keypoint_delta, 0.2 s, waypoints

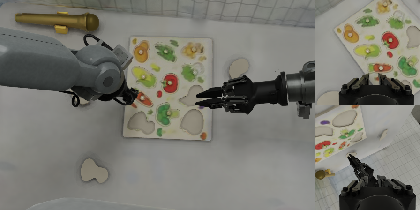R 99 908 307, -96 27 -2, -10 -43 -90, 25. L -70 1028 365, 18 96 21, 77 -1 -64, 23. Camera 1086, 0 95 31, 100 0 0

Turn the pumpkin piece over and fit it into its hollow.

R500500500500498496500502504 L472478509527502469466502523
